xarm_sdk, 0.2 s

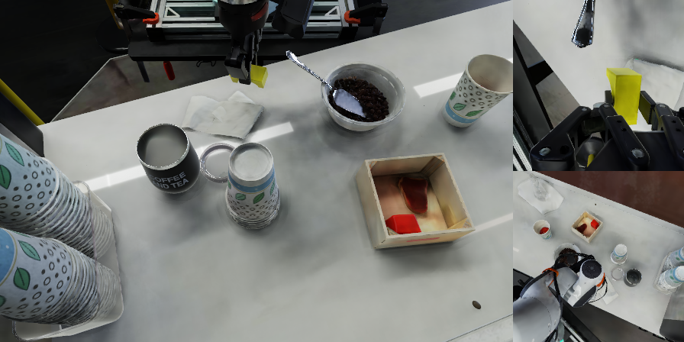R 310 -1 86, -5 2 -100, 96 -27 -5, 31. Camera 745 21 532, -46 -1 -89, 0 100 -2
arm.set_servo_cartesian([309.8, -1.1, 86.2, -177.1, -0.2, 74.5])
arm.set_gripper_position(319)

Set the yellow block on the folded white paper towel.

arm.set_servo_cartesian([311.5, -7.5, 86.1, -177.3, -0.3, 75.7])
arm.set_gripper_position(123)
